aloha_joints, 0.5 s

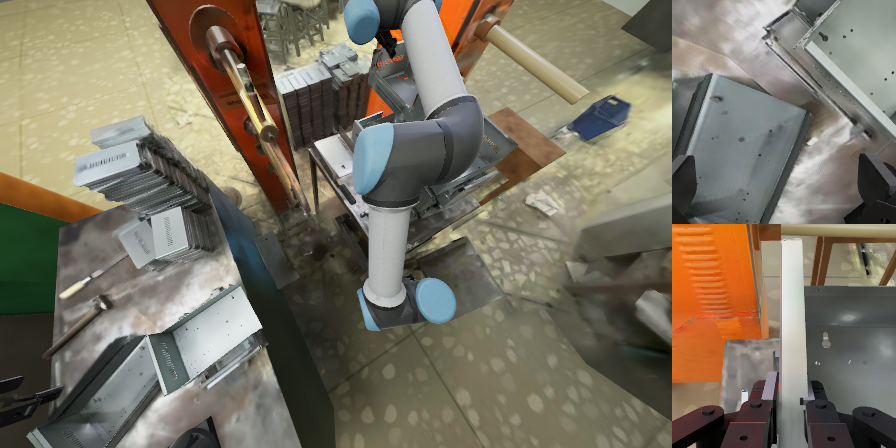R joints -204 -51 43 -97 -128 65, 722 -763 409, -7 -65 -75, -100 8 1, 10. L joints -204 -117 115 -89 -91 17, 328 410 326, 0 -2 -100, -66 -75 1, 85. Camera 151 -182 792, 31 -20 -93, -53 -85 0
[-3.565, -2.047, 2.013, -1.550, -1.585, 0.304, 1.00, -3.566, -0.895, 0.755, -1.701, -2.241, 1.127, 0.11]

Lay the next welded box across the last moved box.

[-3.565, -2.047, 2.013, -1.550, -1.585, 0.304, 1.00, -3.541, -0.719, 0.794, -1.911, -2.243, 1.135, 0.00]
